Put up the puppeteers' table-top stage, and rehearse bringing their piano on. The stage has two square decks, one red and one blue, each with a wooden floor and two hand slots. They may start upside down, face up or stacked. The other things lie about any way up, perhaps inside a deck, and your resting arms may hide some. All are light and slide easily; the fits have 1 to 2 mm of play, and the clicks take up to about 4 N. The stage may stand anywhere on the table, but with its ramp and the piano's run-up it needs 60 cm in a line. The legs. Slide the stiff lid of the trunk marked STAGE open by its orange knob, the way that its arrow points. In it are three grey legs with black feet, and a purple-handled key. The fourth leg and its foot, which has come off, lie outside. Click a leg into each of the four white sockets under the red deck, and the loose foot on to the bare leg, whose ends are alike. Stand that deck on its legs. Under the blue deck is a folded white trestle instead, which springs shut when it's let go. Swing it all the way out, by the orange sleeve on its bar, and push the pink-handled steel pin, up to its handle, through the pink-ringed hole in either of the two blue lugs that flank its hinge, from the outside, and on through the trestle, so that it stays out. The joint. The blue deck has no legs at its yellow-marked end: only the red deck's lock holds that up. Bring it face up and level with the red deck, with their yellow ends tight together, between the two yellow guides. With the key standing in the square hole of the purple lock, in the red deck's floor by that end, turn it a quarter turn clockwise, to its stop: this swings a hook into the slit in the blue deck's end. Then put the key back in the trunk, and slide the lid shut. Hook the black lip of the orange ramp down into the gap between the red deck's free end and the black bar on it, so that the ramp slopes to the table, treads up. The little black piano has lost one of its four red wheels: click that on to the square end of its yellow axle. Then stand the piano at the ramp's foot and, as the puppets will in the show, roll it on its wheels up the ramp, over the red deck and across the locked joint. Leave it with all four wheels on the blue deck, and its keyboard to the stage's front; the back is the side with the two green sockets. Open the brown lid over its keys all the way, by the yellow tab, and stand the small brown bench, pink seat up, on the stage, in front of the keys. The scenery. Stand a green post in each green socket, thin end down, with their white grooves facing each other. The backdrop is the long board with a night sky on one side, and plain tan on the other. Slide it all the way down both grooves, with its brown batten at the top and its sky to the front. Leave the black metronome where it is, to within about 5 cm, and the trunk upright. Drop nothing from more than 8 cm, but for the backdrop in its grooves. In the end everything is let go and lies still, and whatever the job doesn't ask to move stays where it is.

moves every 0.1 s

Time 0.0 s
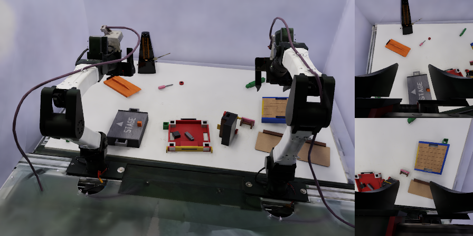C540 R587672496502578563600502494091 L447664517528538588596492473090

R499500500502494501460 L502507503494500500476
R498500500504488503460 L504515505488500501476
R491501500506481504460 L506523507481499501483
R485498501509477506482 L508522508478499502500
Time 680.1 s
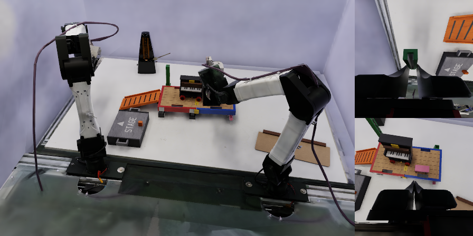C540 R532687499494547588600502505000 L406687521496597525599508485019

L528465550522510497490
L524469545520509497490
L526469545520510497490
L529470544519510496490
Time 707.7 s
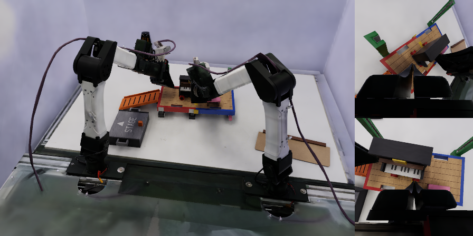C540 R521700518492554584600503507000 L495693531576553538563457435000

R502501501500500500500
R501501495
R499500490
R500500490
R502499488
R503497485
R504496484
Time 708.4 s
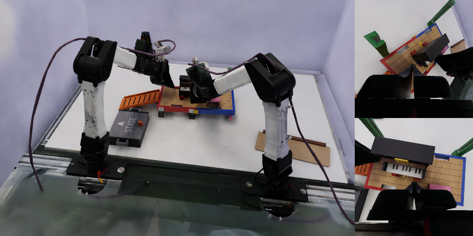C540 R520700518491554584600503508000 L495693531576553538563457435000

R506495482
R507493482
R509494481
R510496482
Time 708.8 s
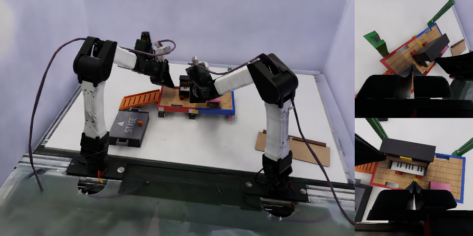C540 R519698516490552584599505509000 L495693531576553538563457435000

R511500484498502499500
R511503486498502498500
R511504487498502498500
R511504488498502498500
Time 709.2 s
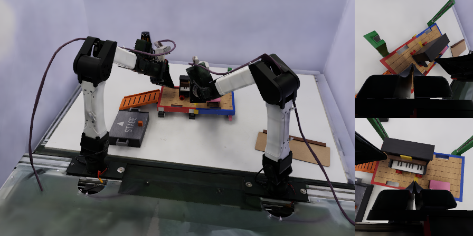C540 R520697514489552585599505509000 L495693531576553538563457435000

R510503488498502498500
R508502491499502498500
R505501494
R503502497
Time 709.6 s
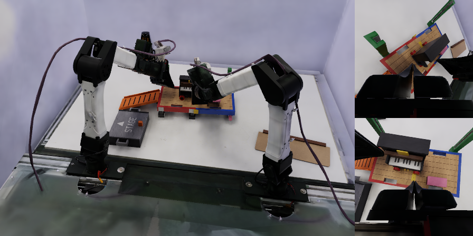C540 R521697512491553584600504508000 L495692531576553538563457435000

R502503499
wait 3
R500505507
R500509514500498500500
R500510518
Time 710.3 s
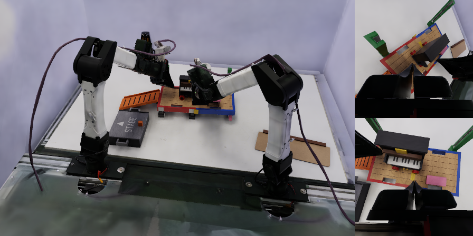C540 R522698512492553584600503507000 L495692531576553538563457435000

R498511521500497500500
R497509520500497501500
R493503518501496502500
R490497517502496503500
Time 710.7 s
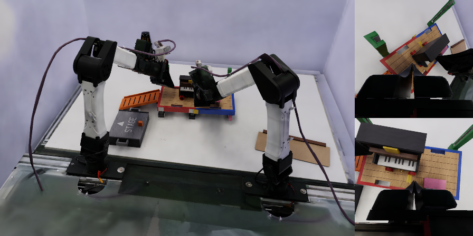C540 R524702514494555583600502507000 L495692531576553538563457435000

R489494517502496503500
R490495517502496503500
R491496517502497502500
R492498515502497502500
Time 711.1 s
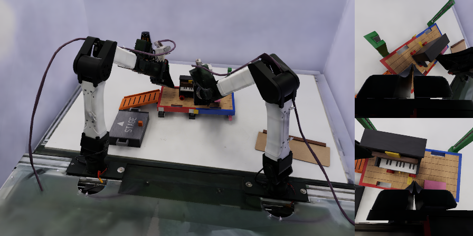C540 R524701516493555583600502507000 L495692531576553538563457435000

R491498515502497502500
R491497513502497502500
R490496511502496502500
R489496506502496503500
R489496502502497502500
R490494498502497503500
R492493496502497503500
R493491494501497502500
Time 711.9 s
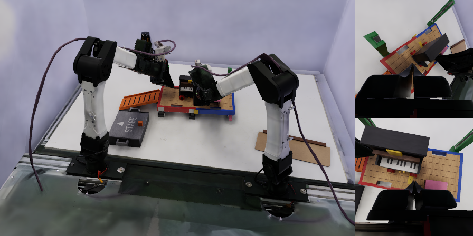C540 R523701515492555583600502508000 L495692531576553538563457435000

R494489494502498502500
R495488494502498502500
R497491493
R500495493
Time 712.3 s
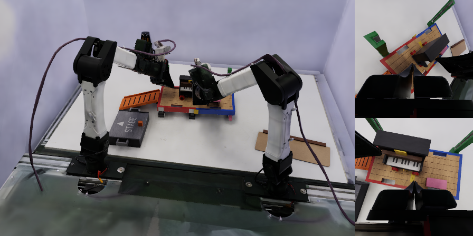C540 R522698513490553584599503510000 L495692531576553538563457435000

R500497496
R500499497
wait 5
R499502505
R499505509
R499508512
R498508512
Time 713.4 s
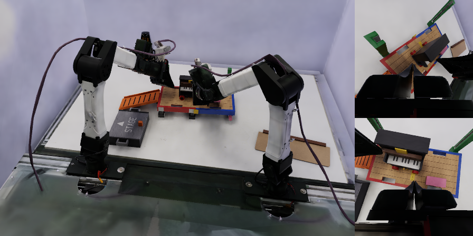C540 R522698512490554584599503510000 L495692531576553538563457435000

R497508515
R497508517
R497505519
R495502520
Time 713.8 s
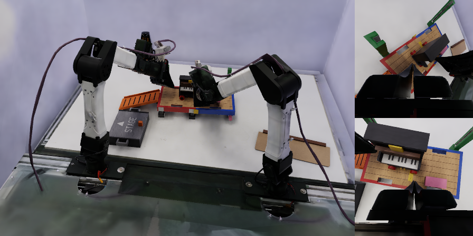C540 R523701513492555583600502509000 L495692531576553538563457435000

R493498520502499503500
R492496520502498503500
R492497519502498503500
R492498517502498502500
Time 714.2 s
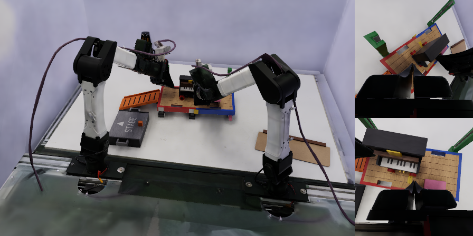C540 R524700515492555583600502508000 L495692531576553538563457435000

R492499515502498502500
R492499514502497502500
R492498514502497502500
R492498513502497502500
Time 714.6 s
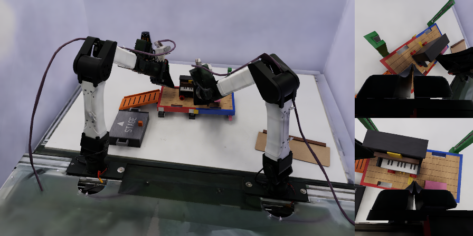C540 R523701516491554583600503508000 L495692531576553538563457435000

R493499511
R495499507
R497498504
R498498502
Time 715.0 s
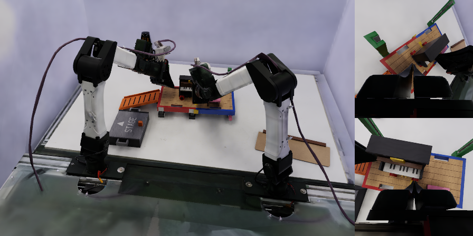C540 R522700518489553584599504511000 L495692531576553538563457435000

hold
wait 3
R500498492
R499496484
R503489472497502500500 L505498499500497500500
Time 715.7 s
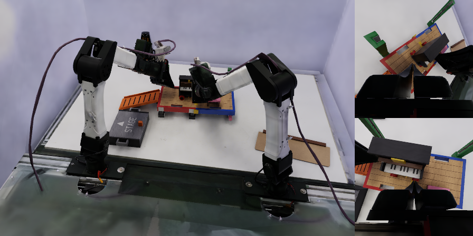C540 R521700518488553584599504511000 L495692531576553538563457435000

R508482462495504499500 L511496498501495500500
R516475454492505499500 L512496499501495500500
R525474451490507498500 L510496501501495500500
R529482455489508496500 L504497504502496500500
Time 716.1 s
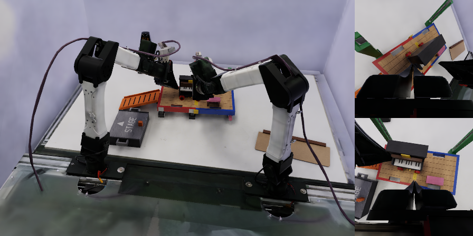C540 R522690510488555582599508510000 L499692529575554538564456437000

R534487456488509495500 L502497505502496500500
R534486457488508494500 L504497505502497500500
R533483460489507495500 L505496505502497499500
R535476462491507496500 L508496505502498499500
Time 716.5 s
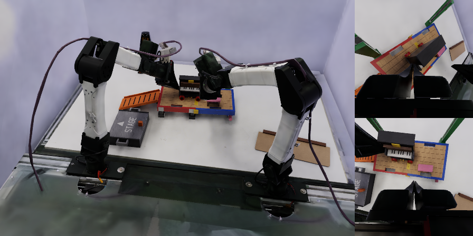C540 R529685500493563577600506504000 L500693529574554539565456437000

R537475462492507496500 L510496506503498499500
R537479463492506496500 L510497506503498499500
R538480462492506496500 L512498506502498499500
R540481463491506496500 L513500506502497500500
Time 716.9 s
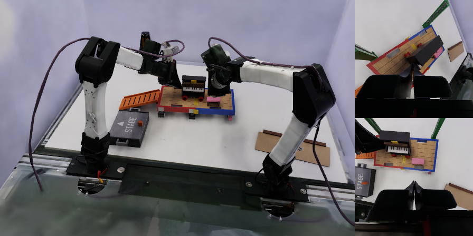C540 R535677493495566575600506501000 L503691529575553539564456437000

R540483465491505496500 L513501507502497500500
R531490473493504496500 L515504506501497500500
R520498478494503497500 L516507506
R512505483494501497500 L518508507500497500500
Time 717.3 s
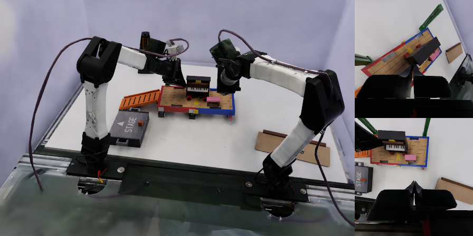C540 R543672488499568573600504497000 L508689528575552540564457436000

R509506487495501497500 L520509506500497501500
R507504489496501498500 L520509506500497501500
R506503490497501499500 L519509506500497501500
R505502491497501499500 L519509507500496500500
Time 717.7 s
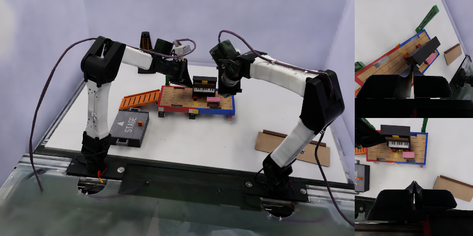C540 R544673486501571571600502497000 L515689527576552539563457435000

R504500494 L518510507500496500500
R502500496 L517509507500496500500
L516509507500497500500
L513508508500497500500
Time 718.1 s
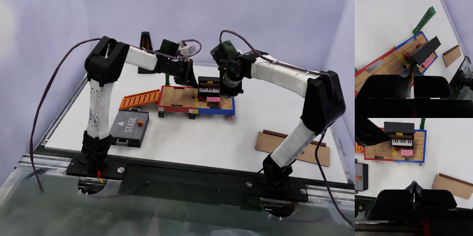C540 R545673484502572570600502496000 L520689527575552540563457436000

L511509508500497501500
L510509507500497501500
L510510506500497501500
L505510506500497501500
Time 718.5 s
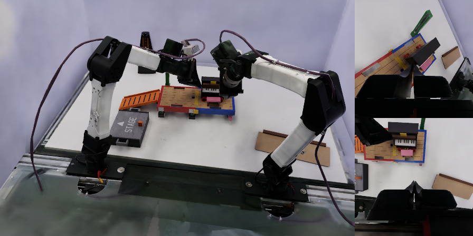C540 R545673484502572570600502496000 L524689527576552540563457436000

L500511507499497501500
L493511508499497501500
L490510509500497501500
L488511508500497501500
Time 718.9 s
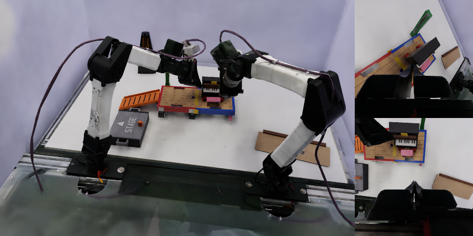C540 R545673484501572570600502496000 L524689527576552540563457436000

L485511508
L484511507
L483511504
L485510502
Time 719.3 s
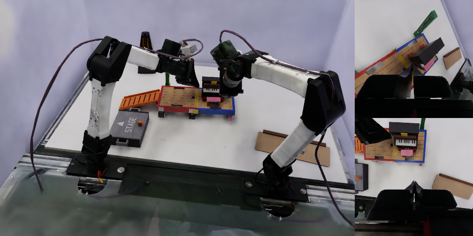C540 R545673484501572570600502496000 L521690529574553541565457438000

L488508501
L491504501
L493503501
L493502501
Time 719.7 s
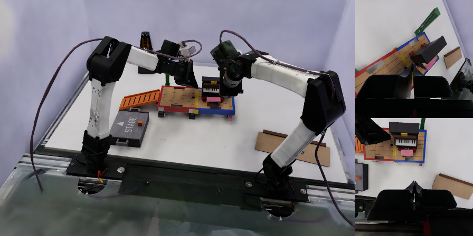C540 R545673484501572570600502496000 L520691529574553541565456438000

L493502501
L493502501
L494501502
L496499502
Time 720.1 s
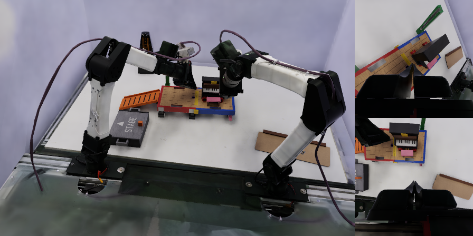C540 R545673485501571570600502496000 L518692529574553541566457438000

L499498502
hold
hold
hold
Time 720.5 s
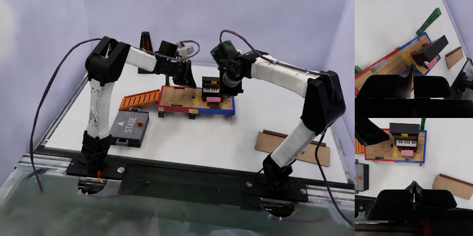C540 R545673485501571570600502496000 L518691529574552542565458437000

hold
R500501499499506501536 L494498496
R500501499498513503536 L489494493
R504503499497520505529 L489494493
R510506498496525504500 L493494496
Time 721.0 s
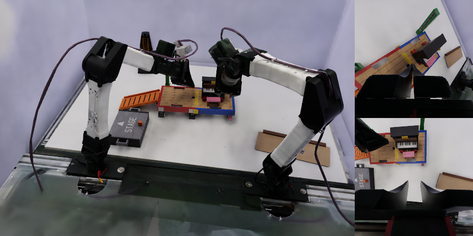C540 R544672485502572570599508489035 L516690528574551543565458437000

R519512496494528503500 L497500497
R525514494494530502500 L498507497497500502500
R533516494494530502500 L498508497496500502500
R539518493495531502500 L498508497496500502500
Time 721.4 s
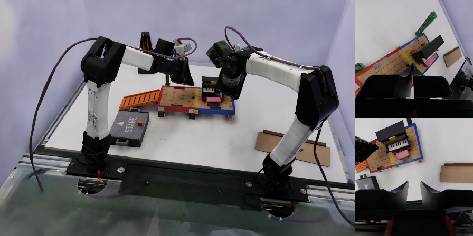C540 R547675484513576564592515463035 L516688528575550543565458437000

R547522493495531501500 L498508497497500502500
R551527490494530501500 L499507498497500502500
R555533486493529500500 L499505499
R556533484493527500500 L500504500
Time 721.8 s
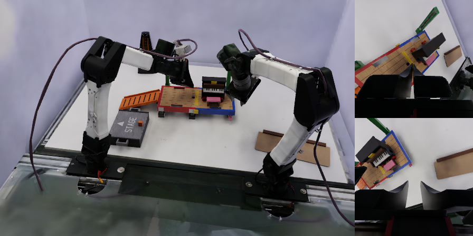C540 R559681485526579556576518438035 L515689527574553542565457437000

R544525484494521500500 L500502501
R541525485494518501500 L501501502
R540526486494518502500 L501501503
R539528485494516502500 L502500503
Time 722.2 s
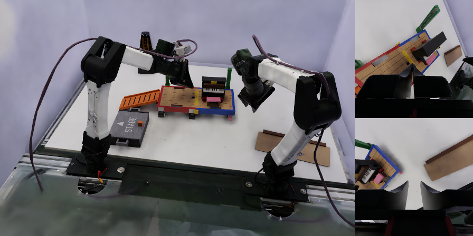C540 R572686482535581547562517423035 L515689527574553541566457438000

R539528486495517503500 L502500503
R537528487495516504500 L502500503
R535526488496516504500 L501500502
R536527488495516504500 L501498502
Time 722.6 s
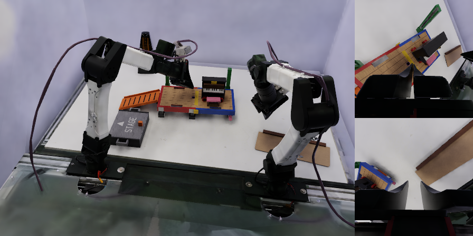C540 R582692481539583539548517414035 L515690527574554541566457438000

R535528488495517504500 L501498501
R530526488495515504500 L501498501
R531528488494517505500
R529530487493517506500
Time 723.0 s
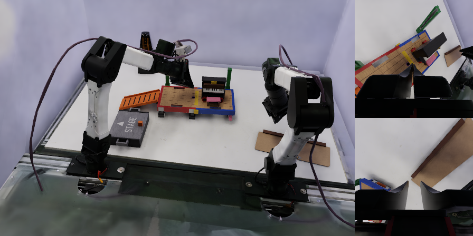C540 R592696480542585532532519407035 L515690527574553541566457438000

R525528487493515505500
R521527486493515505500
R516524487493514505500
R516523487493515505500
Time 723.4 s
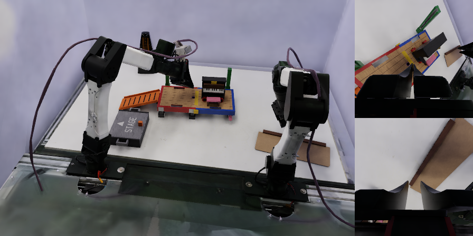C540 R600701479542588524516518403035 L515690527574553541566457438000

R512520487493511504500
R509516488494512504500
R507514489495512504500
R508514489494513505500
